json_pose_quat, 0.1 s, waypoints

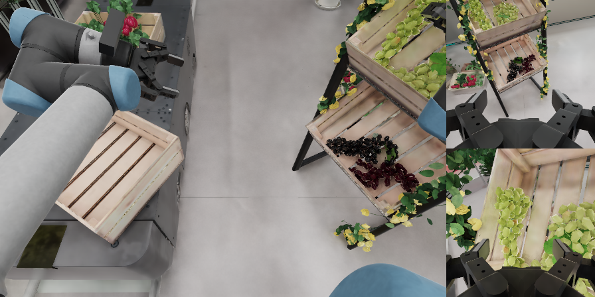R 663 -494 515, 83 -36 -42, -51 -80 -32, 85. L 598 96 437, 4 -91 -42, -98 4 -17, 85. Camera 148 -9 800, 57 0 -82, 0 -100 0
{"right": {"position": [0.663, -0.494, 0.515], "rotation": [0.014, 0.781, -0.315, 0.539], "gripper": 0.085}, "left": {"position": [0.598, 0.096, 0.437], "rotation": [0.335, 0.549, -0.639, 0.422], "gripper": 0.085}}

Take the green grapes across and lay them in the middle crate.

{"right": {"position": [0.659, -0.493, 0.514], "rotation": [0.014, 0.781, -0.316, 0.539]}, "left": {"position": [0.598, 0.097, 0.438], "rotation": [0.328, 0.549, -0.642, 0.423]}}
